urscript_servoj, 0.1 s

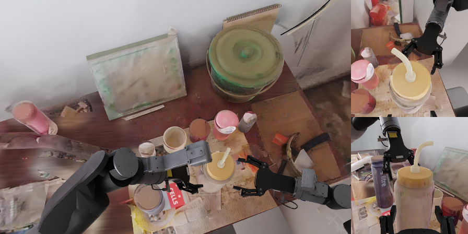R joints -60 30 30 -127 38 -12 56, 245 -177 177, 57 82 -9, 82 -57 0, 70. L joints -57 38 59 -119 -29 57 -58, 292 -59 198, -11 -65 -75, -99 17 -1, 70. Camera 179 38 933, 35 -13 -93, -35 -94 0
servoj([-1.0544, 0.5278, 0.5313, -2.2165, 0.6661, -0.2090, 0.9859]) # right
rq_move(0) # right
servoj([-0.9980, 0.6601, 1.0270, -2.0765, -0.5128, 0.9926, -1.0084]) # left
rq_move(0) # left

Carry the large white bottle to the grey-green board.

servoj([-1.0154, 0.5415, 0.4865, -2.2263, 0.6418, -0.1898, 0.9507]) # right
servoj([-1.0045, 0.6210, 1.0641, -2.0606, -0.5217, 0.9987, -0.9677]) # left
